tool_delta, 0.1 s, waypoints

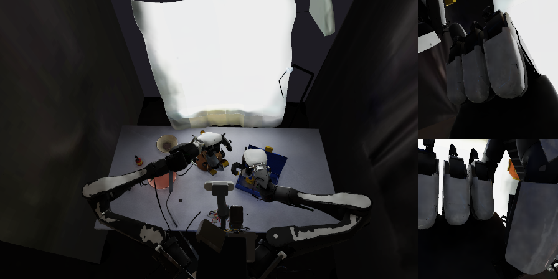R 138 1010 481, -64 75 19, -15 12 -98, 14, tips 34 94 73, 35 53 77, 22 77 10, 38 76 -3, 52 74 -17. L 49 913 477, 81 47 -35, 39 2 92, 81, tips 28 -122 77, 29 -15 81, 21 -71 12, 36 -70 -1, 51 -70 -13. Camera 1200, -1 85 53, 100 2 0

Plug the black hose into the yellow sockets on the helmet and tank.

R482500488505493513486t500501500i500499500 L501501499499500500498t500501500i500499500
